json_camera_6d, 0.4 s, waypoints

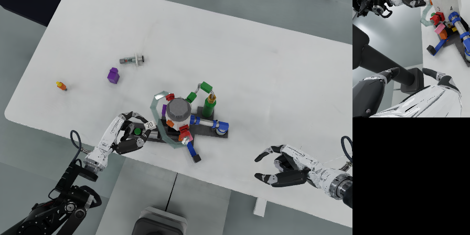R 192 116 567, -86 22 46, 23 -64 73, 38, tips -1 99 197, -1 167 206, -11 117 143, -31 122 144, -48 129 144. L -76 24 649, 95 -22 23, -28 -92 27, 17, tips 26 107 197, 28 156 205, 31 119 145, 50 121 142, 66 128 140. Camera 760, -2 -27 -96
{"right": {"position": [0.192, 0.116, 0.567], "rotation": [-0.462, -0.732, -0.501, 0.228, -0.644, 0.730], "gripper": 0.038, "thumb": [-0.001, 0.099, 0.197], "index": [-0.001, 0.167, 0.206], "middle": [-0.011, 0.117, 0.143], "ring": [-0.031, 0.122, 0.144], "little": [-0.048, 0.129, 0.144]}, "left": {"position": [-0.076, 0.024, 0.649], "rotation": [-0.147, 0.323, 0.935, -0.283, -0.919, 0.273], "gripper": 0.017, "thumb": [0.026, 0.107, 0.197], "index": [0.028, 0.156, 0.205], "middle": [0.031, 0.119, 0.145], "ring": [0.050, 0.121, 0.142], "little": [0.066, 0.128, 0.140]}}

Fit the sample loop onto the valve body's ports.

{"right": {"position": [0.192, 0.116, 0.567], "rotation": [-0.461, -0.732, -0.501, 0.229, -0.643, 0.731], "gripper": 0.044, "thumb": [-0.001, 0.100, 0.197], "index": [-0.001, 0.166, 0.206], "middle": [-0.011, 0.117, 0.143], "ring": [-0.031, 0.122, 0.144], "little": [-0.048, 0.129, 0.144]}, "left": {"position": [-0.072, 0.023, 0.650], "rotation": [-0.144, 0.327, 0.934, -0.284, -0.918, 0.277], "gripper": 0.000, "thumb": [0.026, 0.106, 0.197], "index": [0.028, 0.156, 0.205], "middle": [0.031, 0.119, 0.145], "ring": [0.049, 0.121, 0.142], "little": [0.066, 0.128, 0.140]}}
